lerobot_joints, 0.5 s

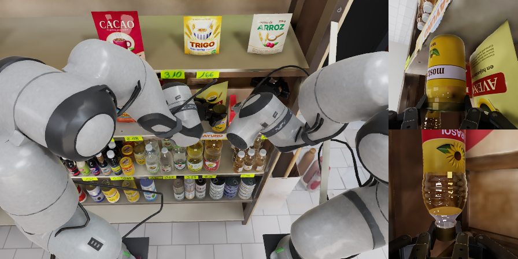R joints 24 -11 2 -156 -116 112 -32, 533 -281 219, 85 -52 -6, 52 85 0, 30. L joints -28 6 -8 -137 -136 153 -29, 475 -78 102, 46 -73 -50, 84 54 0, 54. Camera -197 34 872, 61 -2 -80, -3 -100 0
{"right_j1.pos": 23.6, "right_j2.pos": -11.2, "right_j3.pos": 2.0, "right_j4.pos": -155.7, "right_j5.pos": -115.8, "right_j6.pos": 111.6, "right_j7.pos": -32.1, "right_grip.pos": 34, "left_j1.pos": -27.5, "left_j2.pos": 5.5, "left_j3.pos": -8.0, "left_j4.pos": -137.1, "left_j5.pos": -136.5, "left_j6.pos": 152.5, "left_j7.pos": -29.1, "left_grip.pos": 61}

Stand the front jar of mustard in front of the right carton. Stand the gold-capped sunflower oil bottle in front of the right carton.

{"right_j1.pos": 23.4, "right_j2.pos": -11.9, "right_j3.pos": 1.9, "right_j4.pos": -156.5, "right_j5.pos": -116.2, "right_j6.pos": 112.5, "right_j7.pos": -32.1, "right_grip.pos": 50, "left_j1.pos": -27.6, "left_j2.pos": 4.9, "left_j3.pos": -8.0, "left_j4.pos": -137.4, "left_j5.pos": -136.5, "left_j6.pos": 152.9, "left_j7.pos": -29.1, "left_grip.pos": 73}
